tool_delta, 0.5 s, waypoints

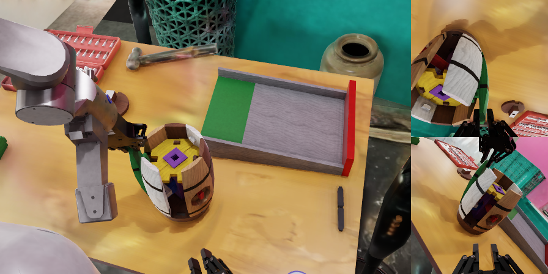R -56 621 248, -25 25 93, 75 -55 35, 18. L -170 552 426, 8 94 35, -100 10 -3, 11. Camera 725, -6 78 62, 100 8 0

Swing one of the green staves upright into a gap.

R500500500500500500499 L499495501504499509489
